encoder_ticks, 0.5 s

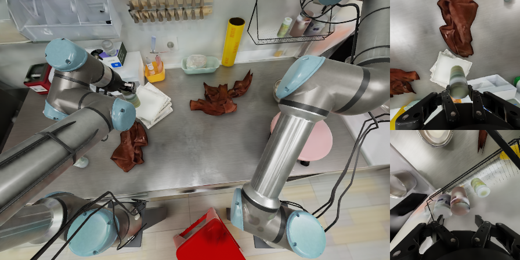R joints 69 -39 29 -112 -95 6, 920 -540 332, 46 -28 -84, 48 87 -2, 87. L joints 73 -98 124 -141 -85 -10, 516 308 213, 41 -4 -91, 10 99 1, 50. Camera 77 10 746, 43 1 -90, 1 -100 0
2837,1606,2375,770,962,2121,87,2878,936,3465,445,1077,1935,50

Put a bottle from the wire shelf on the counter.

2837,1606,2375,770,962,2121,88,2599,882,3526,436,1060,1974,10
